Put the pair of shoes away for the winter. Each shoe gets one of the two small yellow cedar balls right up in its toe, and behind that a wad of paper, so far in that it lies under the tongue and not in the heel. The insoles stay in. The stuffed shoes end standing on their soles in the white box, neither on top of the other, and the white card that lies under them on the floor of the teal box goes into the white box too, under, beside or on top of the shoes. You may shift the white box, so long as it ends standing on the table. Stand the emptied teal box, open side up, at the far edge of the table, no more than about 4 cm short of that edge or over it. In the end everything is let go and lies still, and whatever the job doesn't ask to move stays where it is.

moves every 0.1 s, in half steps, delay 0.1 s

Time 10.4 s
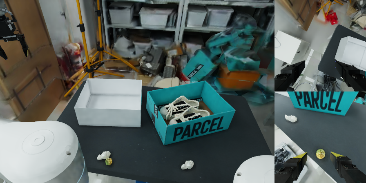C540 R622698333477588541588500548060e633567218 L355607442503600501596497527085e364581329

R508498498e503486512
R508498498e505486513
R503502495
R503500495
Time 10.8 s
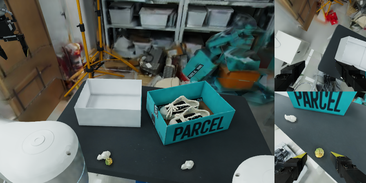C540 R623698333477588541588500548060e633565218 L355607442503600501596497527085e364581329

R507498496
R508498498
R506498501e504492509
R504498501e505492511
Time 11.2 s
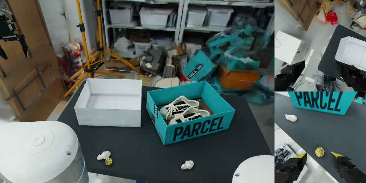C540 R623698332477588541588500548060e633565218 L355607442503600501596497527085e364581329

hold
hold
hold
hold
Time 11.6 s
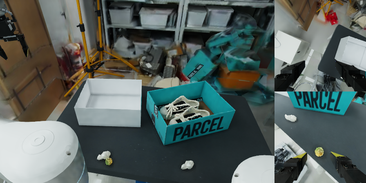C540 R624698332477588541588500548060e634565219 L355607442503600501596497527085e364581329

R499512504500500500494
R496522509500500500494
R494530511500500500492
R498528509500500498495
R498526509
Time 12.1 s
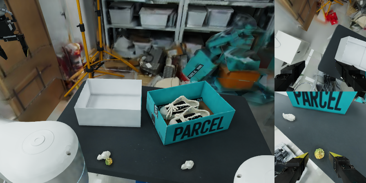C540 R623702334478588542588500547051e637568223 L355607442503600501596497527085e364581329

R497524507
R499522506
R501520506
R501516506
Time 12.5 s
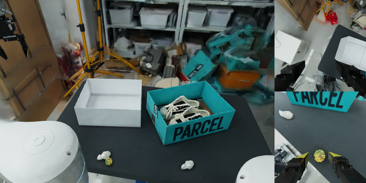C540 R622706336478588542588500547051e640571226 L355607442503600501596497527085e364581329

R499516504
R500510502
R502506500500500500494
R504502499500500500494
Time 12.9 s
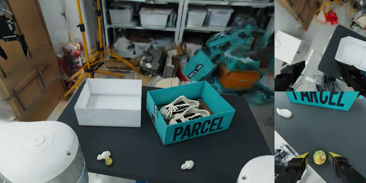C540 R621708337478588541588500548048e642572228 L355607442503600501596497527085e364581329

R502502500500500500488
R504500501500502500488
R504500501500502500488
R504500501500500500488
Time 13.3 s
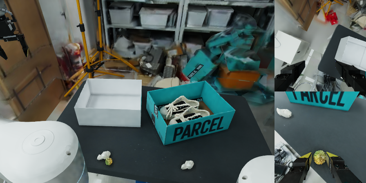C540 R621708336478588541588500547032e642573228 L355607442503600501596497527085e364581329

R502500500500500500488
R500500500500500500488
R500498502500500500488
R500498502500500500489
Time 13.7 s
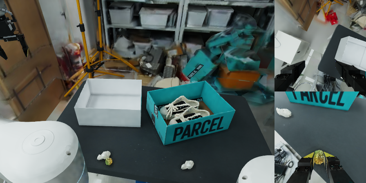C540 R622708336478588541588500548021e642573228 L355607442503600501596497527085e364581329

R500500502500500500494
R500500500500500500494
R500488500500500500494
R500476500500500500504
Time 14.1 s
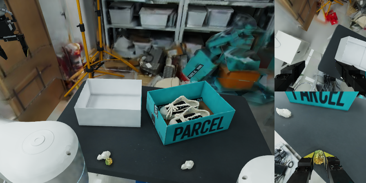C540 R622707336478588541588500548021e641571228 L355607442503600501596497527085e364581329

R500466502
R496466501
R496478501
R496492501
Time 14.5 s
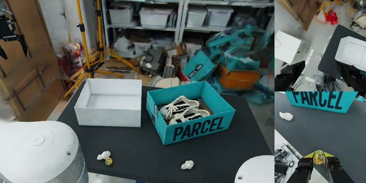C540 R622702336478588541588500547021e639568226 L355607442503600501596497527085e364581329

hold
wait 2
R503498505500496498500e501498506
R517496521497486495500e509492523
R539492547495472489500e519482549
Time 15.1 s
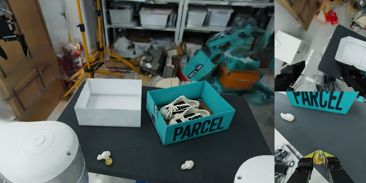C540 R622702337477589539586500551021e640566229 L355607442503600501596497527085e364581329

R560480579495460485500e527474576
R569466608494450483500e530468598
R566448635496442480500e528464619
R552428661498438482500e523460634
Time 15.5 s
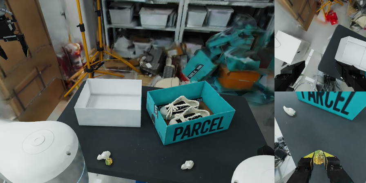C540 R630699350474592527568497574021e643562241 L355607442503600501596497527085e364581329

R527410678499434484500e513460645
R496396687499432488500e504462651
R464386688501432494500e495466653
R434384676502434498500e485470647
